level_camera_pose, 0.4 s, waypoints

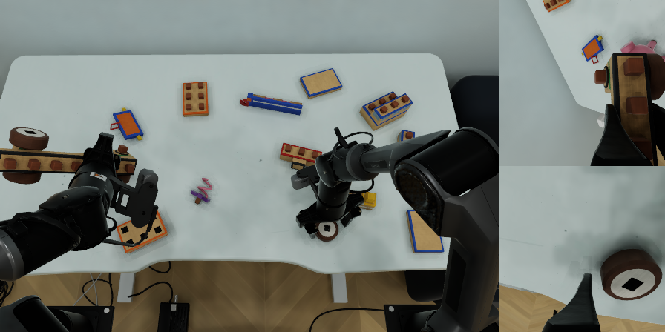R 178 827 220, 9 97 -24, 94 0 35, 72. L -245 612 269, -18 74 65, -31 58 -75, 31. Camera 854, 1 92 40, 100 -1 0
R545707305509597476594500535072 L439653317482574565469558425031

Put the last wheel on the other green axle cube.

R545709304509596475594501535073 L439653317482574565469558425000
